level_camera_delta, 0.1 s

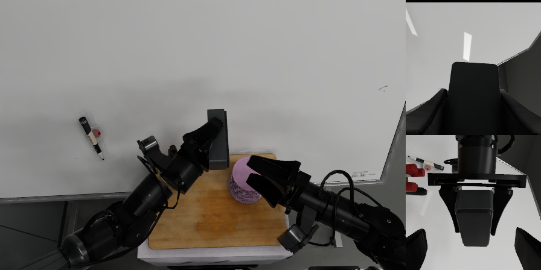R 83 543 180, -87 1 49, -1 -100 0, 77. L 11 542 260, 61 0 80, 0 -100 0, 45. Camera 813, -2 90 43, 100 2 0

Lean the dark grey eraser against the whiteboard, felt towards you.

R490497505501500500499 L500500500499500499494
